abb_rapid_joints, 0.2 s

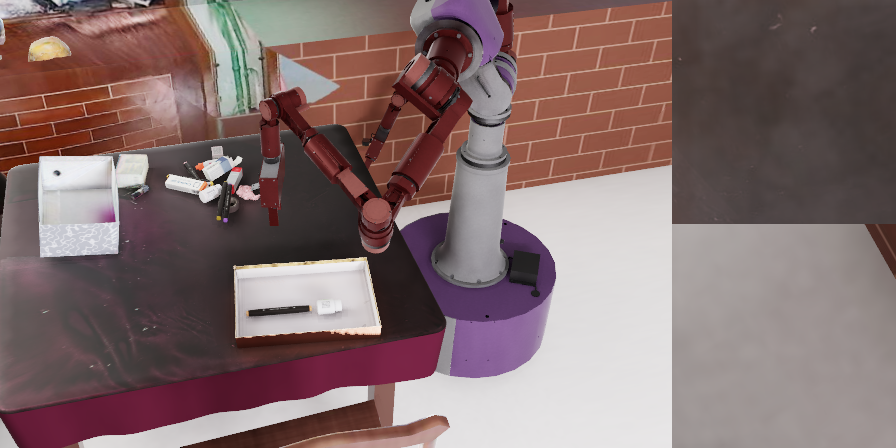R joints 117 -76 -87 -77 17 51 -7, 445 -410 -372, 35 -1 -94, -1 -100 1, 92. L joints 18 30 -62 -111 -72 110 -48, 458 565 85, -1 0 -100, 23 -97 0, 59. Base. Head 43 48. Camera -144 2148 1344, 21 -76 -61, -96 -27 0
T_ROB_R: MoveAbsJ [117.3,-76.1,-86.8,-76.9,17.2,50.9,-7.0], vmax, fine, tool0;
T_ROB_R: g_MoveTo 92.0;
T_ROB_L: MoveAbsJ [18.4,29.7,-62.2,-111.4,-72.4,110.4,-47.8], vmax, fine, tool0;
T_ROB_L: g_MoveTo 59.3;
Set_base [0.0,0.0,0.0];
Set_head [42.8,48.0];

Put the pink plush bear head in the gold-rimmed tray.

T_ROB_L: MoveAbsJ [9.9,37.5,-55.9,-108.1,-70.5,113.9,-49.9], vmax, fine, tool0;
T_ROB_L: g_MoveTo 59.0;
Set_base [-0.1,0.0,0.0];
Set_head [42.7,47.9];
